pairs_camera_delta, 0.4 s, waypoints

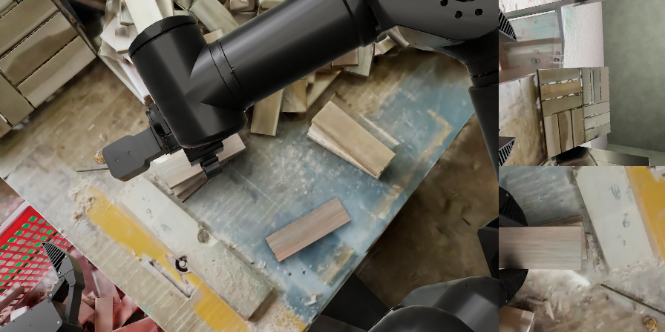R -79 -18 800, 0 25 97, -49 -85 21, 47. L -325 124 639, -53 -72 45, 83 -54 13, 94. Camera 825, 0 -25 -97

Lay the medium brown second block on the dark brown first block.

R: position x=+128 y=+91 z=-19 rotation rx=-0.5 ry=-1.9 rz=-2.7 grip=-44
